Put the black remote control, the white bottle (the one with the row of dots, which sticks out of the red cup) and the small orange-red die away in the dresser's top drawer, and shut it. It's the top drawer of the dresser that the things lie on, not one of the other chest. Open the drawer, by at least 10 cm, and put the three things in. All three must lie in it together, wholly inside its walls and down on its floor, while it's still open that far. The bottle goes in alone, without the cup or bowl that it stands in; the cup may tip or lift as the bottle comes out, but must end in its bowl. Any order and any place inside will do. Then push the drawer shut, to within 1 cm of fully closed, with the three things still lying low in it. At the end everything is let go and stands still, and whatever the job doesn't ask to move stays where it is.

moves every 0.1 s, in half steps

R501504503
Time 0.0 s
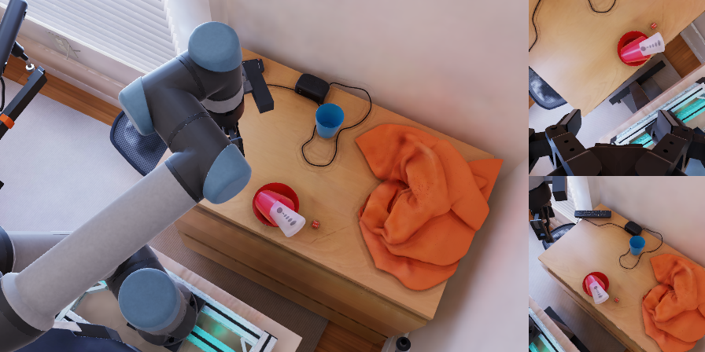C568 R476737363500600499535499406085

R500514509498502499500
R500528522496504500500
R499546535492506498500
R496564545490508497500
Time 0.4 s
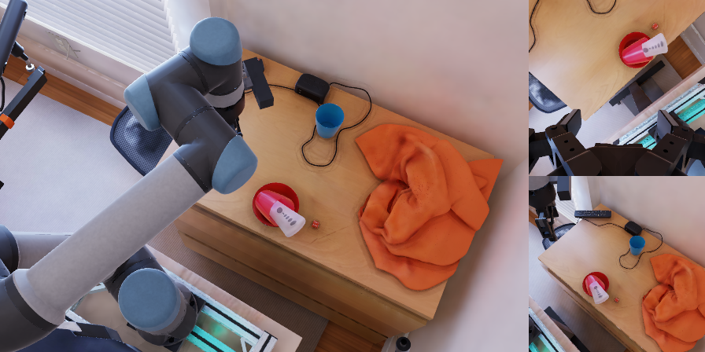C568 R476741366501600497533497406085

R488580552487510494500
R479596561487512494500
R468608567486512491500
R455620570486514489500
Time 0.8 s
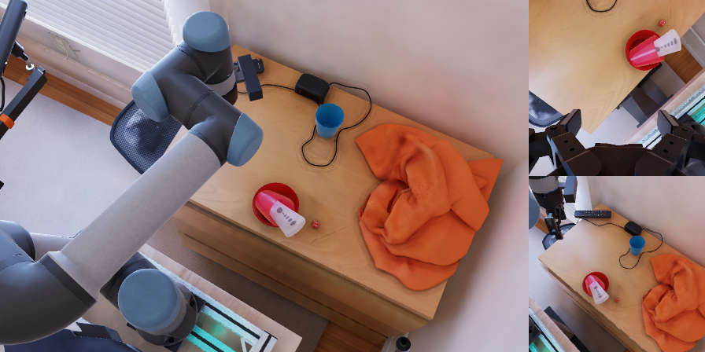C568 R472759379506599489525488404085

R440630569485514484500
R425638564486514482500
R411644555490514480500
R400648543492514476500
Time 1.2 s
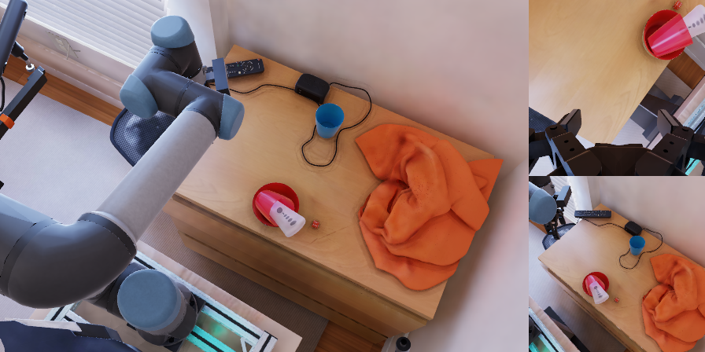C568 R459783391516597482514479403085

R390650529495514473500
R385648513498512472500
R384644497502512472500
R384636482505510471500
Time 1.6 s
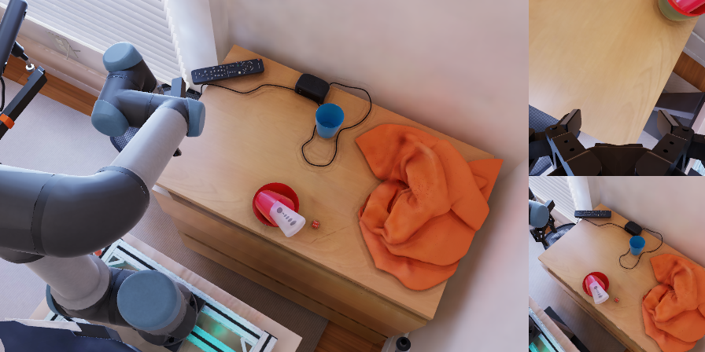C568 R438809394531593480502478402085

R389628469508508470500
R396618457511508472500
R408608447512506475500
R418596440515506478500
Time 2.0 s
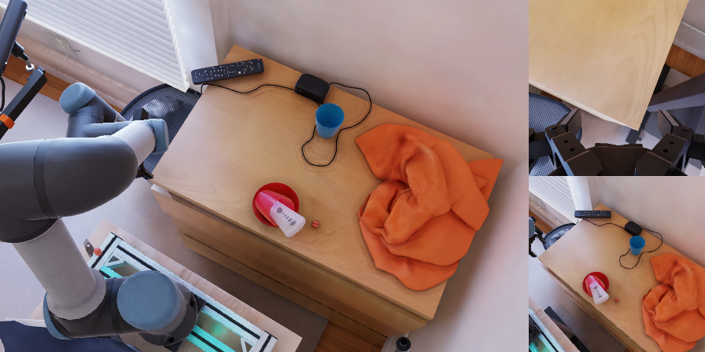C568 R420829388546588485495486401085

R429584439514504480500
R442572441515504483500
R455558445512502484500
R467546453511500487500
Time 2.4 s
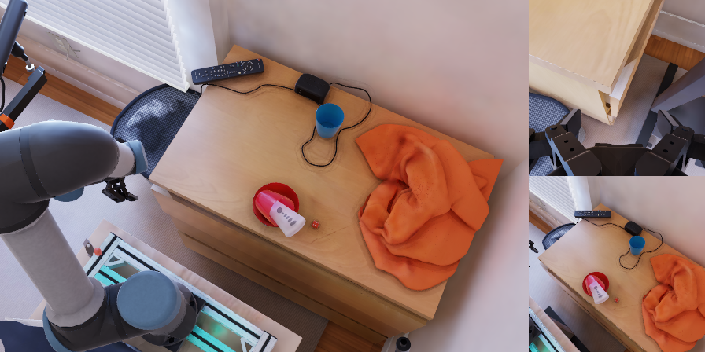C568 R409841378555583493492497400085

R478534463509500491500
R488522474504500495500
R496510485
R502504492
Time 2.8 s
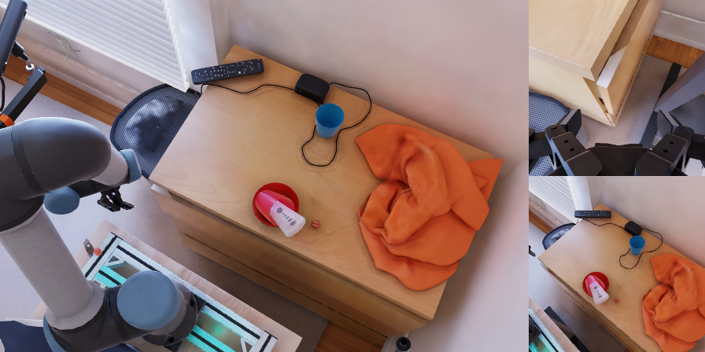C568 R407844375557582496492500400085

R503502493
R503502495
R503502495
R502502496
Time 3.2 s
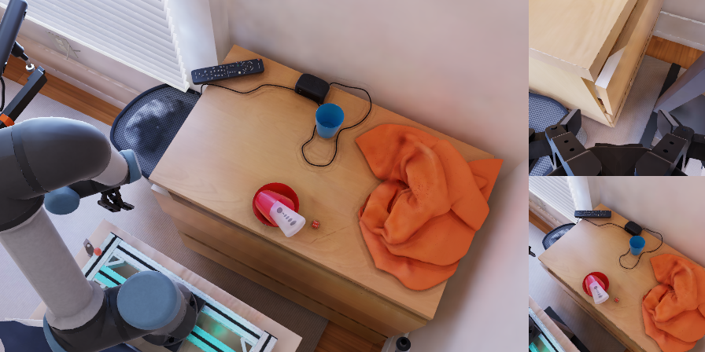C568 R407845375557582495492500400085

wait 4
R506510501
R510520503
R510518503
R511516501
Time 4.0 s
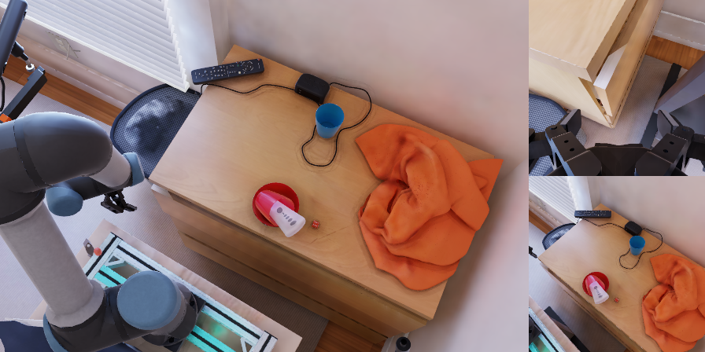C568 R408847375557582495492500400085

R513514500
R513516500
R512514499
R512512497
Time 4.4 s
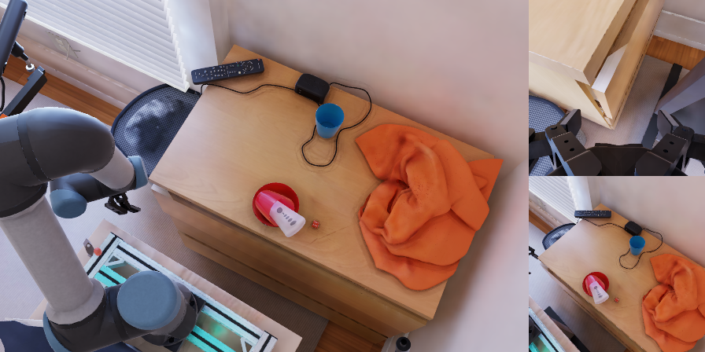C568 R410850375557582495492500400085

R512512497
R512510499
R510510498
R511508496
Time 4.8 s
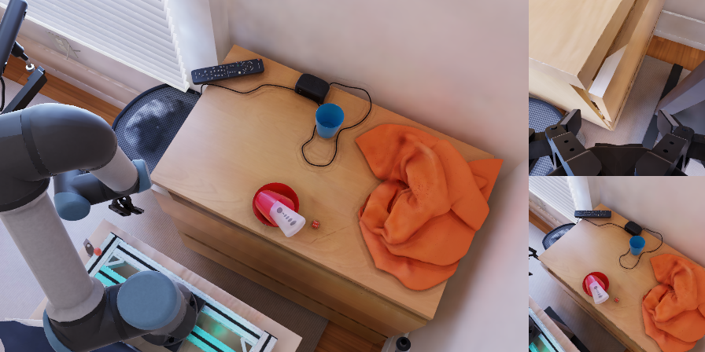C568 R412852374557582495492500400085

R509508495
R506506496
R506506496
R508504497
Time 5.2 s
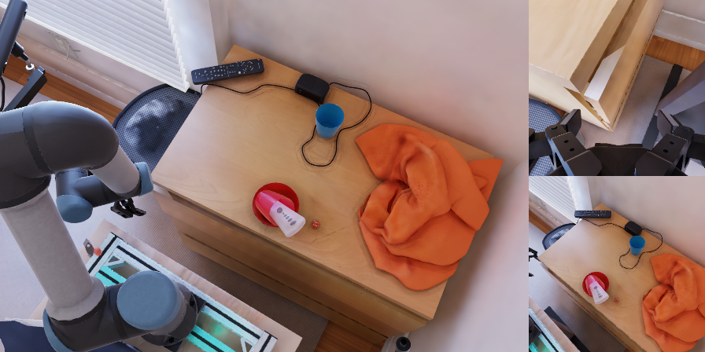C568 R414853373557582495492500400085

R508504497
R507502499
R505502498
R505502498
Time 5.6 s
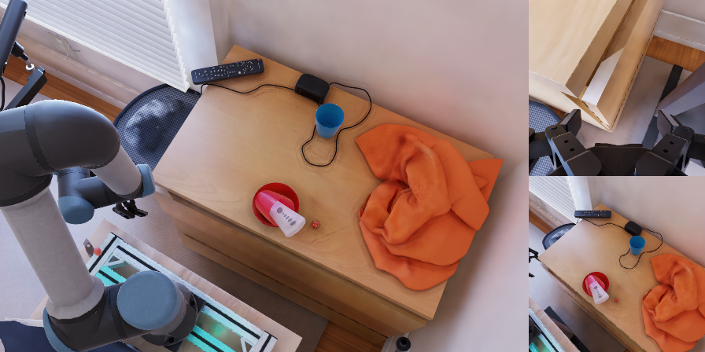C568 R415853373557582495492500400085

R505502498
R507500499
R507500499
R505500498
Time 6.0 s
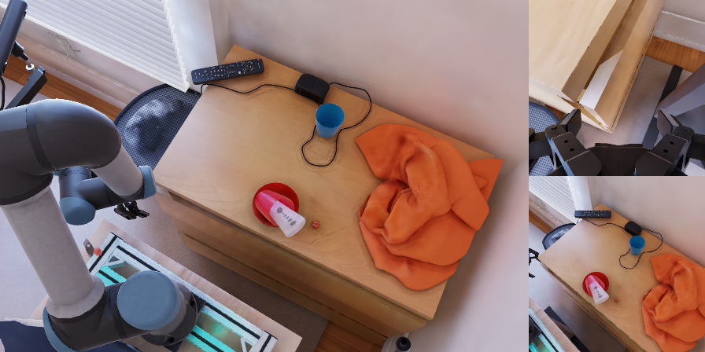C568 R416853373557582495492500400085

R505500498
R505500498
R505500498
R505500498
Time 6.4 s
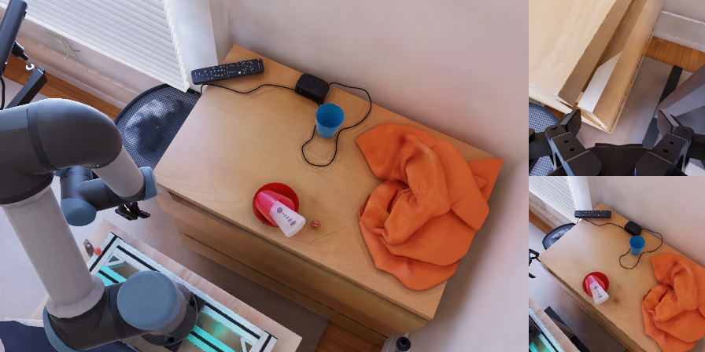C568 R416854372557582495492500400085

R505500498
R505500498
hold
hold
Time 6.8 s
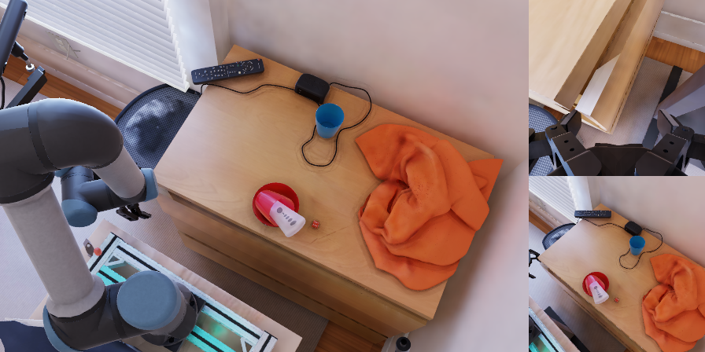C568 R417854372557582495492500400085

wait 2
R495500491
R492500480
R484498473500504500500
R482496473500508500500
R479490479500520500488
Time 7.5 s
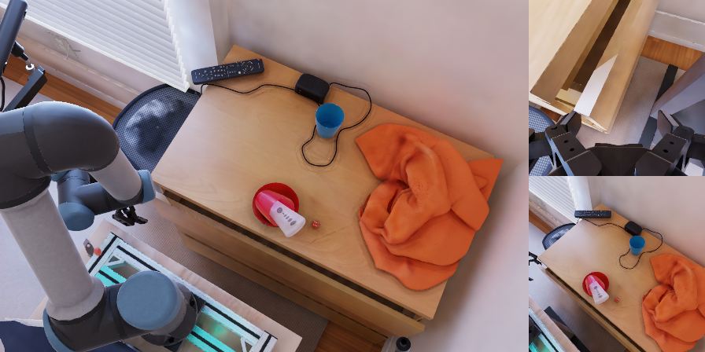C568 R415853367557582493488500401085

R476486484502530501488
R476484491502540501482
R478488491501542503493
R479490497502544505487
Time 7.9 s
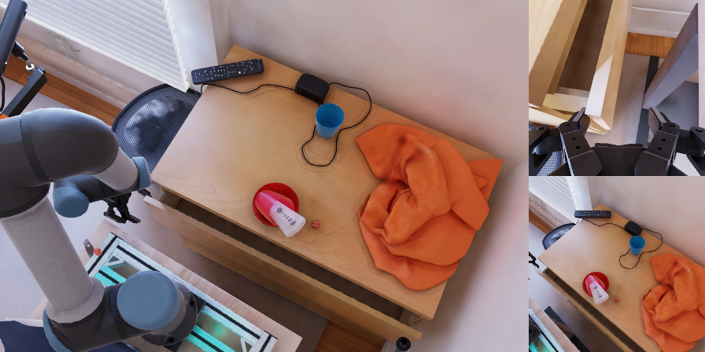C568 R411851365554582480465500406066

R481492498504544506493
R484494501505542509489
R488494503506542510495
R489494504509540513491
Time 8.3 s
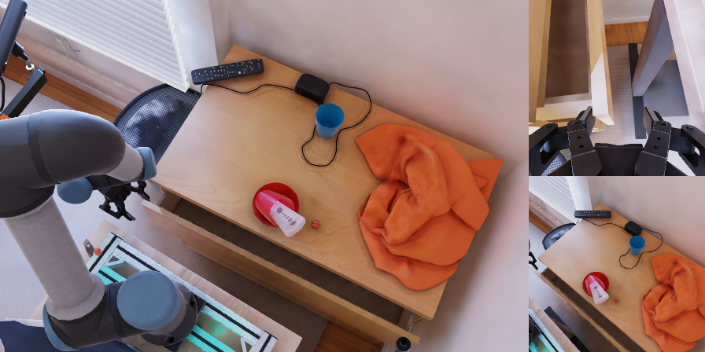C568 R409851365544585470444500417055

R490494502510542511500
R491494500512540512494
R491494500513542511500
R490496497513540511500
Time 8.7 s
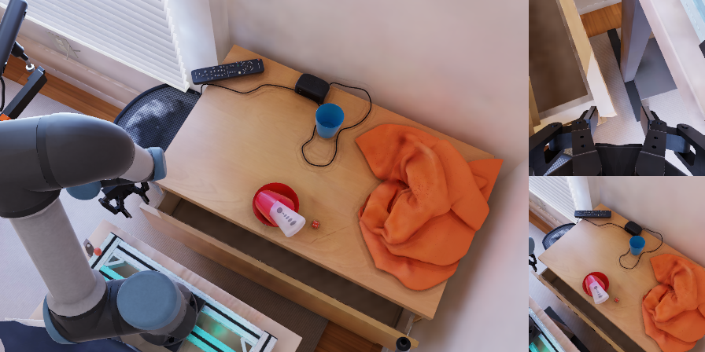C568 R407850365528590467423501436049

R491496496511542510500
R492496494514540509500
R492496494514540509500
R493498497516540508500
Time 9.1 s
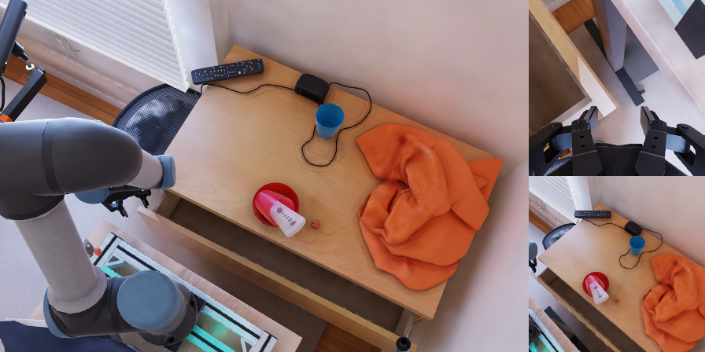C568 R406849364515594469409501458049

R495498497516540508500
R495496496519540507500
R495496496518538504500
R496496494518538504500
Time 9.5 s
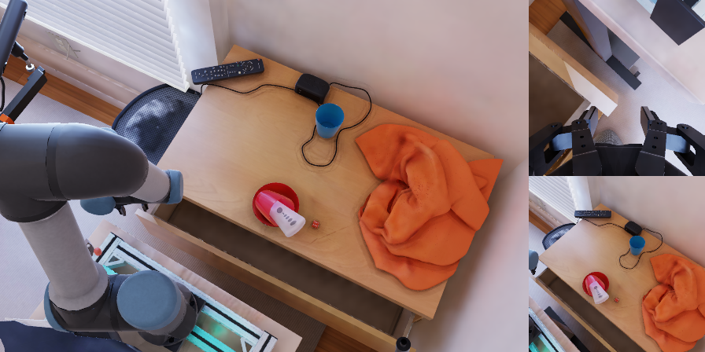C568 R405849364505597478402501482049

R495498496519538502500
R495496493519540502500
R495498493520540501500
R496496489518540500500
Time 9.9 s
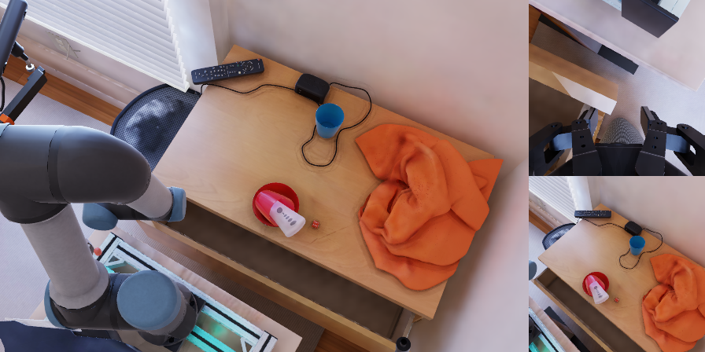C568 R405849363500599489400501506049

R496498489516540499500
R494498484514540498500
R492500480512542497500
R490500475508538497500
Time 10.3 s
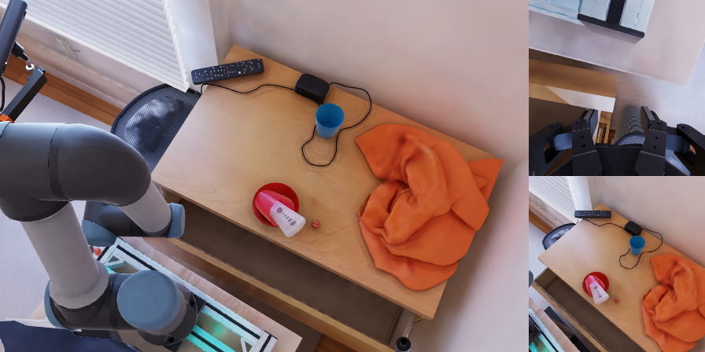C568 R404848361500600498404501528049

R488500474503536499500
R489500477500524500500
R492500480500514500500
R497488496
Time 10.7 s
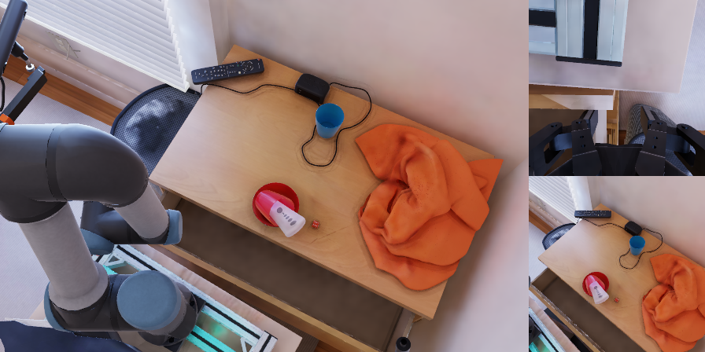C568 R403848357501600499411501545049

R503478508
R513450528500506500500
R519430538502512501500
R523412544502526501526
